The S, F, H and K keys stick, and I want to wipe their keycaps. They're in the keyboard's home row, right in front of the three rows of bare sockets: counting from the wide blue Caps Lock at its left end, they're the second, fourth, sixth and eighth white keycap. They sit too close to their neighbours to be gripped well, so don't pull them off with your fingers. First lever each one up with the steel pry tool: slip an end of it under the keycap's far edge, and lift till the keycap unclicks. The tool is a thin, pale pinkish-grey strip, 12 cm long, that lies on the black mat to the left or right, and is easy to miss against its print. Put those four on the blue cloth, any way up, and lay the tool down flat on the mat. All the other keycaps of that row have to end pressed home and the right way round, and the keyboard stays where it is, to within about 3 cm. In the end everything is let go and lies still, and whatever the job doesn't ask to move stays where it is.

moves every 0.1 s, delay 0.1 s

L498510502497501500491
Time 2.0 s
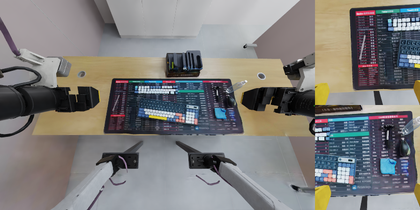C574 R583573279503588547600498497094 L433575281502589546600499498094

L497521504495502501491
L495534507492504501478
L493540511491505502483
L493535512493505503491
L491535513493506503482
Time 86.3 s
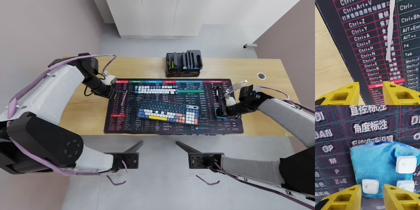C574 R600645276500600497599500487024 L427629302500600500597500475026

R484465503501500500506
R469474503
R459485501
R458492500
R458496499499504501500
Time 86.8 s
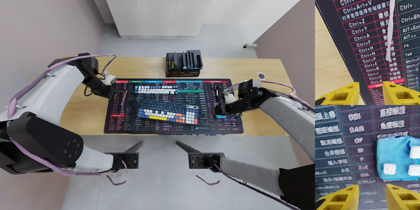C574 R591636278501600499600499491029 L427629302500600500597500475026

R457497498499505501500
R459497498499505500500
R459497499500505500500
R459497499500505500500
R461497499500505500500
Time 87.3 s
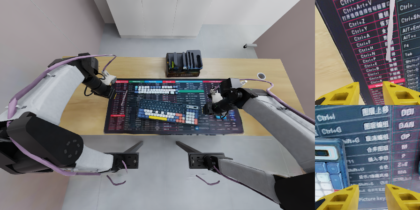C574 R574636278501600498600499492029 L427629302500600500597500475026

R460496500500505500500
R459496500500506501500
R461496502500506501500
R459496504500505501500
R458496506500505500500
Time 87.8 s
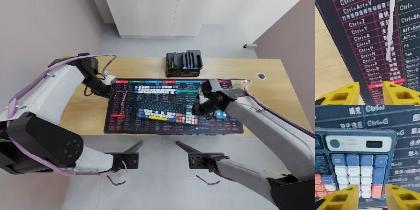C574 R558635278501600498600498491029 L427629302500600500597500475026

R459498505499505500500
R458498504499505500500
R458498504499505500500
R459498504499505500500
R458499503499505500500
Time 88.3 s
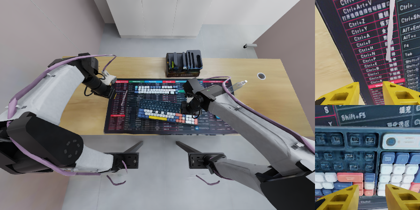C574 R541635279502600499600498491029 L427629302500600500597500475026

R458499503499505500500
R459499502499505500500
R458499502499504500500
R457499502498504500500
R459499502498504500500
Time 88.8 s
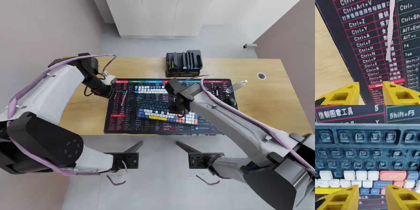C574 R524635280501600499600499490029 L427629302500600500597500475026

R459500501498504499500
R459500500498504499500
R460500500498503499500
R459501499498503499500
R459501499498503498500
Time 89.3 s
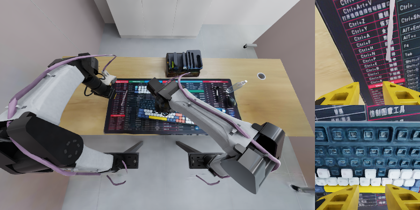C574 R506634282501600500599499490029 L427629302500600500597500475026

R461501499498503498500
R461502498498503498500
R465503497497503498500
R469503497497503498500
R478504496497503497500
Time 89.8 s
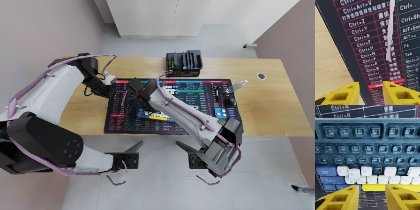C574 R488634284500600500599500489029 L427629302500600500597500475026

R488510495497503497500
R494515495497502497500
R497518496498502497500
R496519497498501498500
R495516497
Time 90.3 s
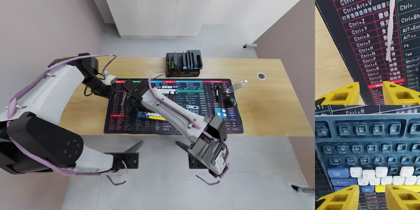C574 R485636283501600499599499487029 L427629302500600500597500475026

R497516497
R498517497
R498518497
R498518497
R497518497
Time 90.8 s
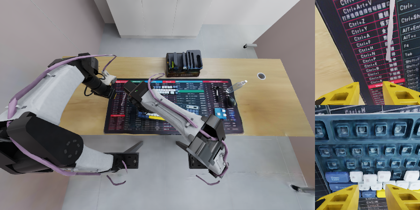C574 R484639283501600499599499487029 L427629302500600500597500475026

R498516497
R497513497
R498511497
R498511497
R498511496
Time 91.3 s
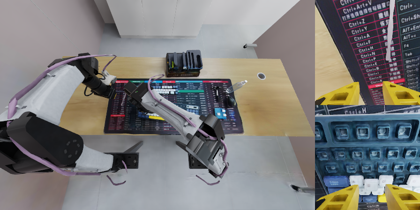C574 R484641283501600499599499487029 L427629302500600500597500475026

R499511496
R499509497
R500505498
hold
hold
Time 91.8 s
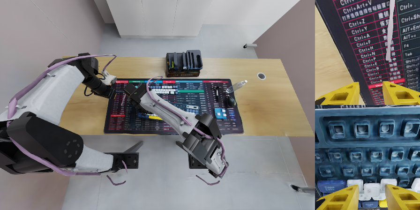C574 R484643282502600498599497487029 L427629302500600500597500475026

hold
R500499500500500500480
R500499500500500500480
R500499500500500500489
R500499500500500500494
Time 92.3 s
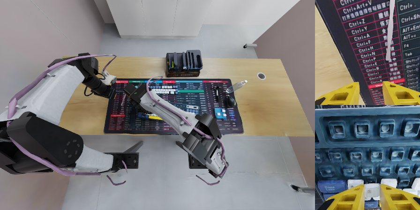C574 R484643282502600498599498487016 L427629302500600500597500475026

R500499500500500500494
R500499500500500500494
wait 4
R500488500
R500477500
R511472500
R522473501
R537480500
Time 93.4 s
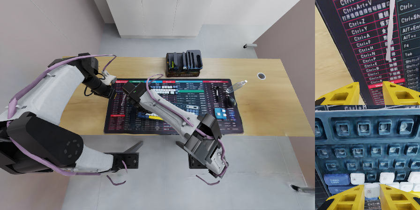C574 R485640282503600497599496487016 L427629302500600500597500475026

R545481502
R544483507503499502490
R540486509504498504490
R538489509505497504490
R536490509505497504490
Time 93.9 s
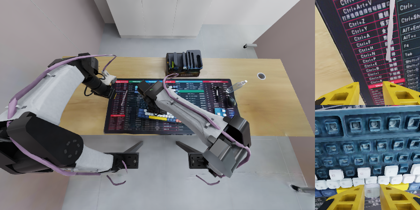C574 R502638280506600494599493485016 L427629302500600500597500475026

R537489510505497504490
R539489511505497504490
R538490509505497504490
R539491509505497503490
R540491508505496503490
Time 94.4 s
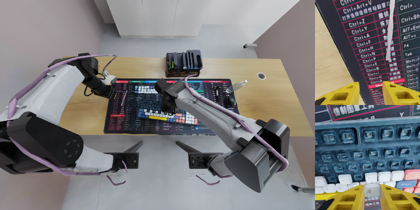C574 R518638281504600494599495484016 L427629302500600500597500475026

R538492508504496503490
R540492508504496502490
R541492508504496502490
R539493506504495502490
R541493505505495502490
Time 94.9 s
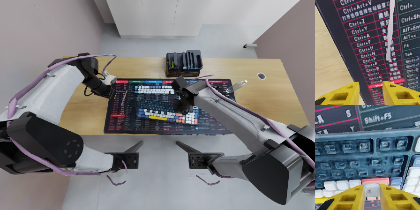C574 R535637281503600493599496483016 L427629302500600500597500475026

R542493506505495502490
R540493506505496502490
R541493507504496501490
R542494505504495501490
R540495504504495501490
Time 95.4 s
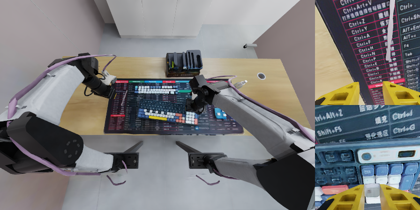C574 R551637282502600494598497483016 L427629302500600500597500475026

R542495503504495501490
R543494504504494501490
R541494504504494500490
R542494504504494500490
R542495503504494500490
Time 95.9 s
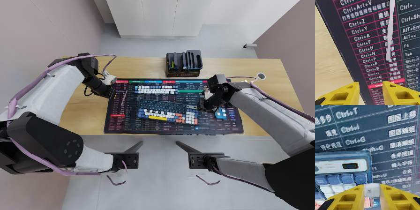C574 R568637283500600494598499483016 L427629302500600500597500475026

R541495502504495500490
R542495503504495500490
R543496503504495499490
R542496504504495499490
R542496506503495499490
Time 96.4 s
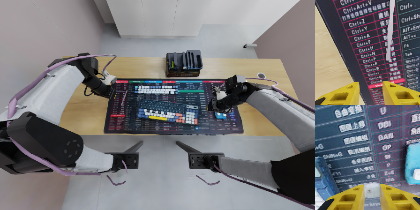C574 R584637282499600495598500483016 L427629302500600500597500475026

R542496508503494499490
R540502508503494499490
R538508505502495499490
R526518504502495499490
R516525506503495499490
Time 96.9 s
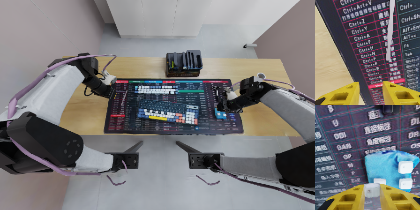C574 R600640282499600495599500484016 L427629302500600500597500475026

R508518507503496498490
R505511504502497499490
R505503504503498499490
R505500502502498499490
R504500501502498499514
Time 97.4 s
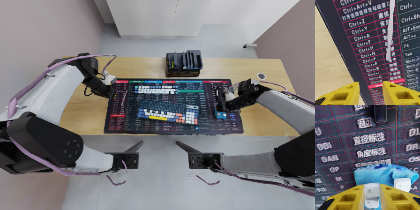C574 R601645283500600497599500486016 L427629302500600500597500475026

R504500500501498499509
R503500500501499499506
R503500499
R502500499
hold
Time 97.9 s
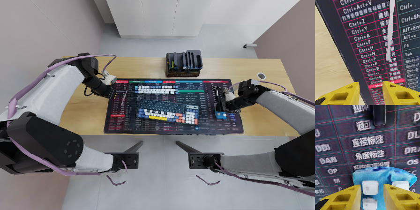C574 R601645284500600497599500487025 L427629302500600500597500475026

R500498501
R500488501
R500478501
R500461501
R501445503
R500443502
